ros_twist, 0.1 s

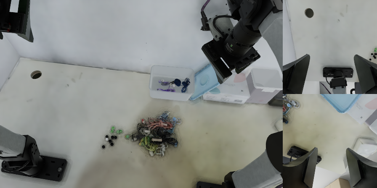R 285 -243 251, 25 4 -97, 61 -78 12, 56. L 280 359 313, 48 1 -88, 2 -100 0, 87. Camera -107 -58 715, 53 8 -85, 16 -99 0

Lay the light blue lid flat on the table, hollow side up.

right_twist: {linear: {x: 0.019, y: 0.103, z: -0.097}, angular: {x: -0.23, y: 0.24, z: 0.62}}
right_gripper: {position: 0.050}
left_twist: {linear: {x: 0.000, y: 0.000, z: 0.000}, angular: {x: 0.00, y: 0.00, z: 0.00}}
left_gripper: {position: 0.087}
